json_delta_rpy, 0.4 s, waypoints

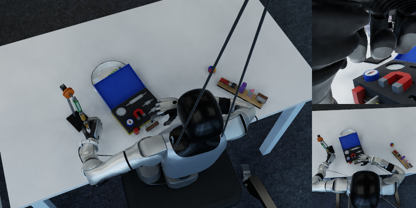R 185 52 95, -49 46 -74, 33 88 33, 41, tips -38 68 132, -37 123 130, -32 75 77, -47 78 73, -57 80 60. L 273 328 60, 70 48 -52, 56 -83 -1, 15, tips 14 81 129, 12 110 128, 14 82 77, 29 84 75, 42 84 66. Camera -418 243 1305, 49 -14 -86, -28 -96 0

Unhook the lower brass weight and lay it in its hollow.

{"right": {"position": {"x": -0.1, "y": 0.0, "z": 0.0}, "rotation": {"roll": -0.1, "pitch": 0.1, "yaw": 0.0}, "grip": 0.54, "thumb": {"thumb_x": -0.1, "thumb_y": 0.3, "thumb_z": -0.1}, "index": {"index_x": -0.1, "index_y": -0.7, "index_z": -0.1}}, "left": {"position": {"x": 3.3, "y": -0.3, "z": 7.2}, "rotation": {"roll": 0.5, "pitch": -1.7, "yaw": -0.7}, "grip": 0.00, "index": {"index_x": 0.0, "index_y": -0.2, "index_z": -0.1}, "little": {"little_x": 0.0, "little_y": 0.0, "little_z": 0.1}}}
